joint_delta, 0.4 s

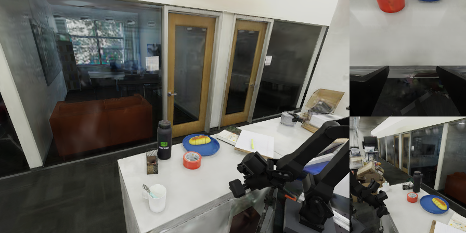R joints 3 78 10 13 20 27, 247 -44 54, 56 -31 -77, -49 -87 -1, 85. Camera 185 596 622, 50 -77 -39, -84 -55 3

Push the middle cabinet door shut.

R478380572317484478501
